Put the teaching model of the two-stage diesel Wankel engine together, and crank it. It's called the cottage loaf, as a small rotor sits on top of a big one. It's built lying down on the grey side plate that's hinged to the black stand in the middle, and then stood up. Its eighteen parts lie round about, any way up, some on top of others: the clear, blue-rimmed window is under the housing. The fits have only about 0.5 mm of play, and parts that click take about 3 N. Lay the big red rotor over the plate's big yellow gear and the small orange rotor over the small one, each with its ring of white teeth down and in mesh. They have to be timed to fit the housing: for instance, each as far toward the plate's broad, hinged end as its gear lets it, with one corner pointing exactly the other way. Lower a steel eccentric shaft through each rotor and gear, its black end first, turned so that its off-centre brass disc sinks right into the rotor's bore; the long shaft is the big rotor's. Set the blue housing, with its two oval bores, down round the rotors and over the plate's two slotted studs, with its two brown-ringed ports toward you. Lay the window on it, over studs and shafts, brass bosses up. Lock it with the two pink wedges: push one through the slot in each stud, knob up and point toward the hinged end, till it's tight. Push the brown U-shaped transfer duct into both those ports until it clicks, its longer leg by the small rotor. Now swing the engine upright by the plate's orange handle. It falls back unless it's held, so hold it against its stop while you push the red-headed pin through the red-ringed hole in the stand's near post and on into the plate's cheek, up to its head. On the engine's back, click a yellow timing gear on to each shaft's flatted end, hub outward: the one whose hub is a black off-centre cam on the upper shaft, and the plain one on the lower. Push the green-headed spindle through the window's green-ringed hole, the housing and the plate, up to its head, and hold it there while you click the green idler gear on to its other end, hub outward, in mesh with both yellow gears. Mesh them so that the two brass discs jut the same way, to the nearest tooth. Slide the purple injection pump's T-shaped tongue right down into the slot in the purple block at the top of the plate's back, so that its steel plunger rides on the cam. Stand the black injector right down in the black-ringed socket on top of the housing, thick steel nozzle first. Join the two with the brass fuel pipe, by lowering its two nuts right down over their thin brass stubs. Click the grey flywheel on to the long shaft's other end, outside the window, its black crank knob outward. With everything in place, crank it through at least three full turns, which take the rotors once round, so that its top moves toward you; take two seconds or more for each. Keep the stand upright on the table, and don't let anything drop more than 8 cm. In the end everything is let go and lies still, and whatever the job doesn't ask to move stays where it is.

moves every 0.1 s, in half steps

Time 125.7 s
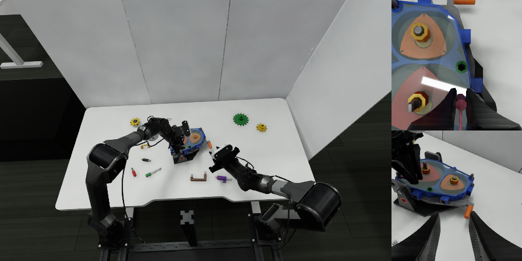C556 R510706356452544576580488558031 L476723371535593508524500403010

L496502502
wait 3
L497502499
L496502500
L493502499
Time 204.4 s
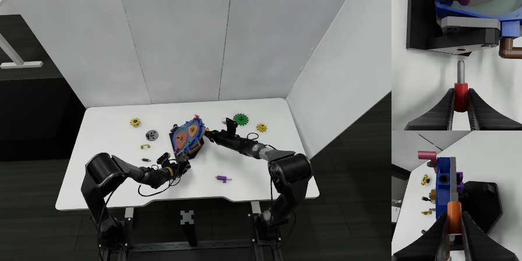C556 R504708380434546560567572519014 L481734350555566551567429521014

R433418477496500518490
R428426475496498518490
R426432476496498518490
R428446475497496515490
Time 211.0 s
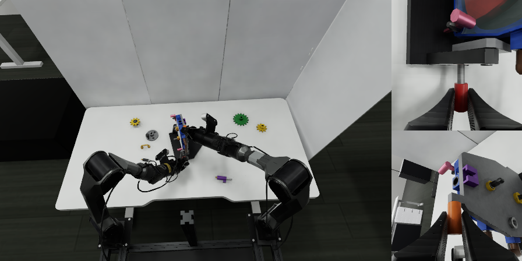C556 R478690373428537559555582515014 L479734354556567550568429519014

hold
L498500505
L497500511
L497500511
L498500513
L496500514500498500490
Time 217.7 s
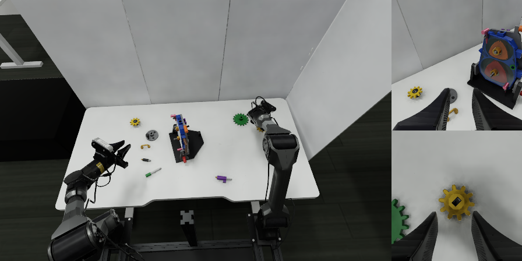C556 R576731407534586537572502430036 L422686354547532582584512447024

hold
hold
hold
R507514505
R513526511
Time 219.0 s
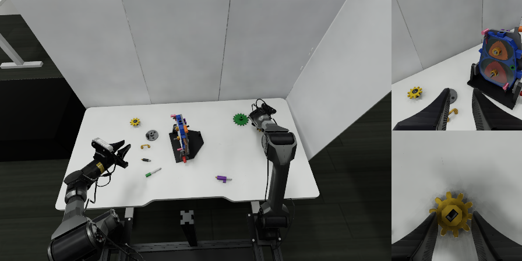C556 R580739409536587535571499430036 L422686354547532582584512447024

R505510513
R504508512
R500504509
R499500507
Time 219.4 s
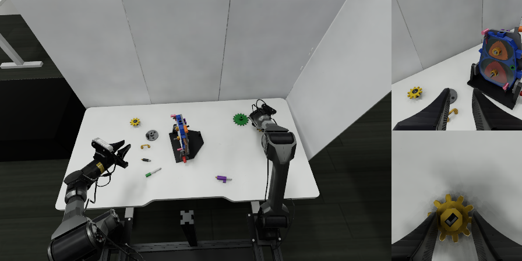C556 R581741410536587535571499430036 L422686354547532582584512447024

R498498508504500503494
R498498508504498503494
R499498507
R498498505
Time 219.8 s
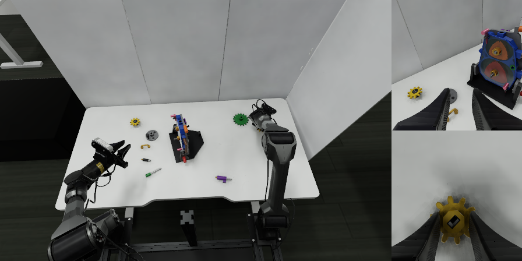C556 R581741410535586536572500430031 L422686354547532582584512447024

R498500501
hold
R499500498500500500469
R499500498500500500469
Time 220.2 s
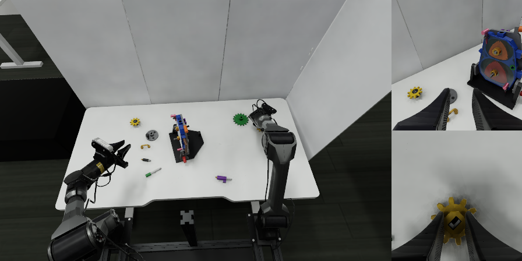C556 R581741411535586537572501430022 L422686354547532582584512447024

R499500498500500500479
R499500498500500500480
R499500498500500500480
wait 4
R496480497499502503490
R494458494497502504490
R462452480493502524490
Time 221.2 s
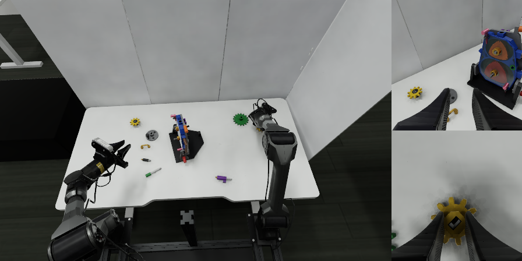C556 R580740410533587537572502430022 L422686354547532582584512447024

R432450471487502543490
R397456465486500558490
R377462462487496564490
R368462462489490565490
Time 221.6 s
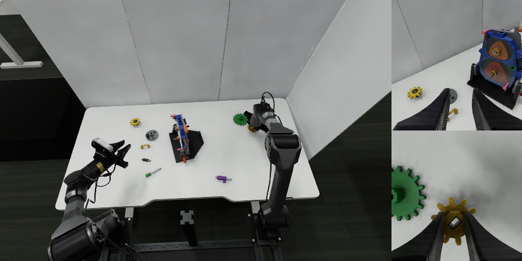C556 R564732404504596529567519429022 L422686354547532582584512447024

R363460465491484564490
R361462461490482562490
R358462460492480561490
R356464460492478561490
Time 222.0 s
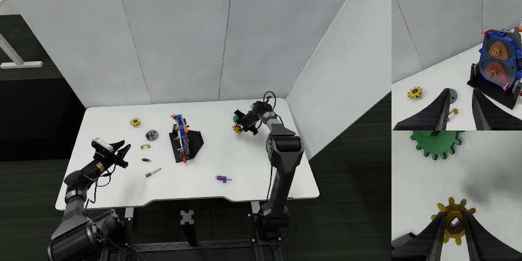C556 R543727399469592524562539432022 L422686354547532582584512447024

R353466459493478563490
R354470461494478565490
R352472462492478566490
R350478467491480571490
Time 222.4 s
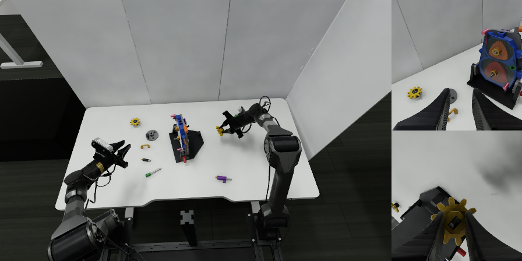C556 R520722394438576518552557436022 L422686354547532582584512447024

R350490470488484575490
R358504477488490575490
R370510486487496573490
R387510493491500559490
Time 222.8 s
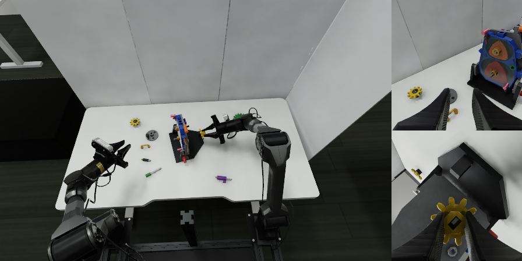C556 R500724391415551511532567433022 L422686354547532582584512447024

R401510494493504547490
R436500496498502530490
R466494496501500518490
R485490497501498511490
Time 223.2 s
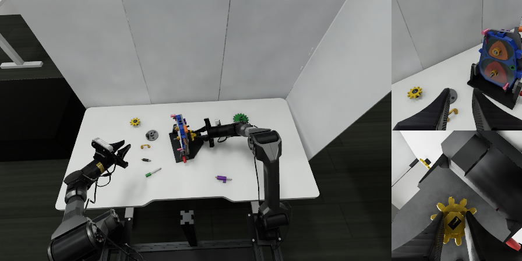C556 R488726390408536513518570431022 L422686354547532582584512447024

R494490497499496507490
R495492496499496507490
R494492497499496507490
R495494498
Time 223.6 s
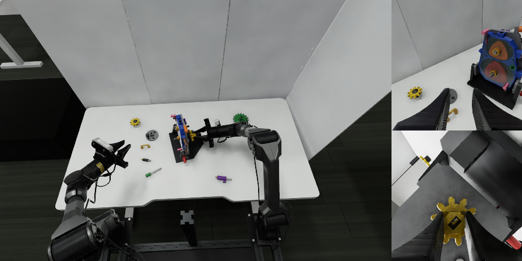C556 R488726389407534511517569430022 L422686354547532582584512447024

R496494502
R499494503
R499496503
hold
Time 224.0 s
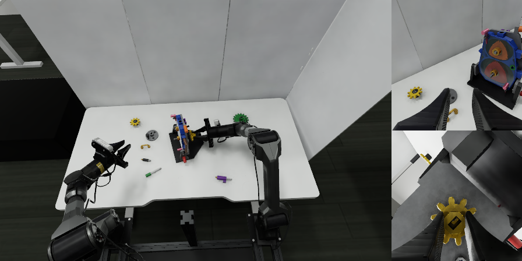C556 R487725389406533511517570431022 L422686354547532582584512447024

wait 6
R498500501
R496500500
R496500500
hold
hold
hold
R503504501
R507504501
R502504499
R494502497
R494502497
R496502497
hold
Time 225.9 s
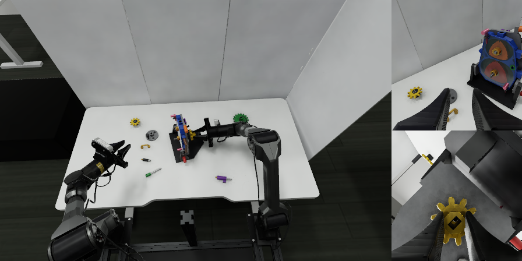C556 R487725390406533511516570431022 L422686354547532582584512447024

R499504498
R499504498
R498504496
R499504498
R499502498
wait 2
R497502499
R494502497
R491502496
R491502496
R492500498
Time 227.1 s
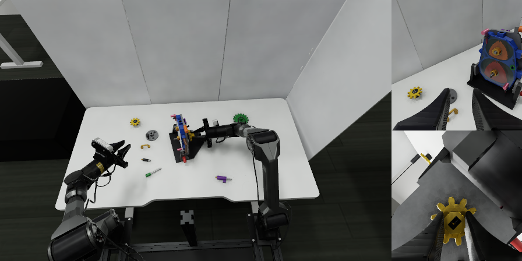C556 R486725389406533511517570431022 L422686354547532582584512447024

R491500496
R489500497
R489500497
R492500498
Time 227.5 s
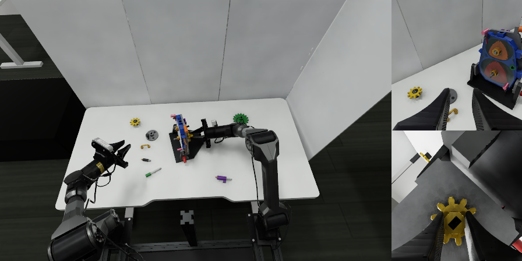C556 R484725389406533511517570431022 L422686354547532582584512447024

hold
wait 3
R494500497
R488498495
R488498495
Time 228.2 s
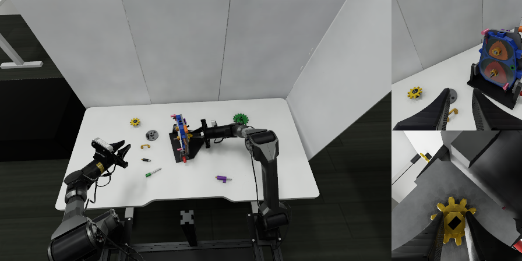C556 R483726389406533512516570431022 L422686354547532582584512447024

R484498495
R482498496
R487500498
R489498497
R489498497
R489500497
R489498497
R489498497
R489498497
R489498497
R489500497
R495500498
R500500500
R500500500500500500514
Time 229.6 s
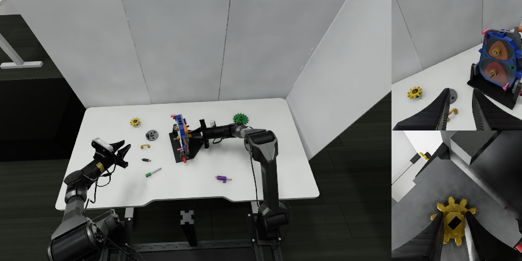C556 R482726388406533512516570431022 L422686354547532582584512447024

R500500500500500500512
R500500500500500500509
R504500503
R506500503
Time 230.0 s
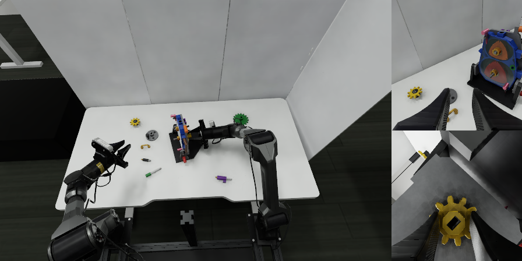C556 R481726388406533511517570431033 L422686354547532582584512447024

R506500503
R531492499 L482486521507494501510
R555484493501500497500 L465472541514488504510
R558482469515492478500 L441458568523478508514
R548482445529482462500 L422450587525470512510
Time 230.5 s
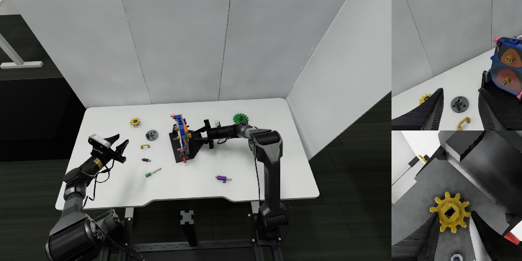C556 R489724386409539512521571433033 L417681360541526587587518454040

R534490432544476447500 L405450597523462513515
R524500430553474438500 L395454600521458514511
R528500437559474436500 L386468600515454515515
R532496446564474438500 L381478600510452515510
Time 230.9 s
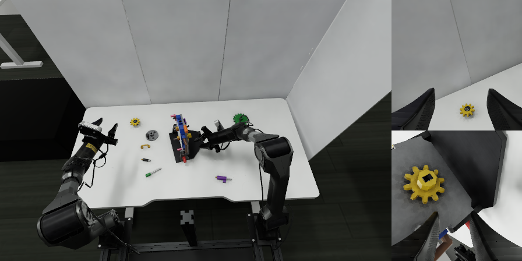C556 R493723374424563514554574459033 L401676376518518597593528477059

R542486459567474443500 L379502597499450514514
R546478466570474444500 L380518594491450512510
R546466475572474448500 L391548588480452509506
R547458482575474450500 L402570584471456504500
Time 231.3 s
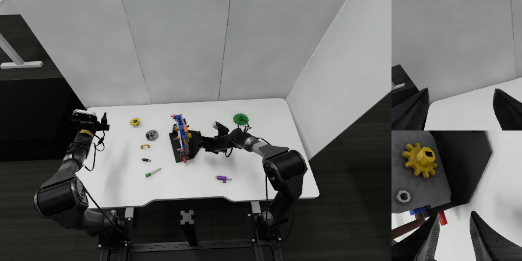C556 R499719367441575529578563496033 L383680392490525596594533501071

R545446487578474456500 L432598575461464499500
R543436491580474459500 L453616569454472495500
R536424492582474463500 L487626559451484490500
R532418492583474464500 L511630553449494486500
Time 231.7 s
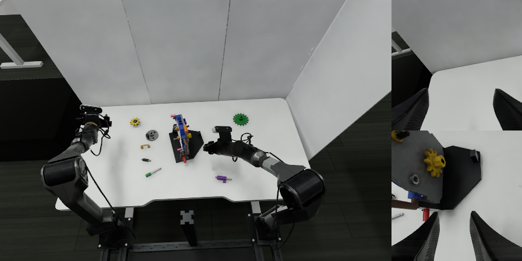C556 R505711364450571550587542527033 L376697401477546586594533507071

R526410488583476469500 L541622546455504479500
R521406484581476472500 L559614543460512476500
R513410482573478479500 L574598540467516477500
R506438490550486487500 L556562529480516484500
